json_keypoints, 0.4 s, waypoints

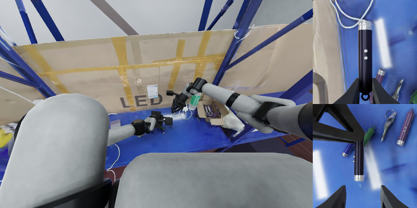R 497 -46 144, -28 52 -81, 92 -9 -37, 32. L 471 26 97, 60 -50 -63, -71 3 -71, 11. Base. Camera 66 62 652, 70 1 -72, 0 -100 -1
{"right": {"points": [530.1, -108.1, 240.9, 472.8, -43.6, 153.5, 521.1, -48.2, 134.1]}, "left": {"points": [398.5, 86.2, 171.7, 459.4, 27.0, 85.6, 481.7, 26.0, 107.8]}, "base": [0.0, 0.0, 0.000]}

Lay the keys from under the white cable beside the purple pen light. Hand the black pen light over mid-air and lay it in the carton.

{"right": {"points": [530.1, -108.0, 241.0, 472.2, -43.5, 153.8, 521.8, -48.1, 133.9]}, "left": {"points": [400.9, 86.7, 172.8, 466.2, 27.6, 90.7, 480.3, 26.9, 104.8]}}
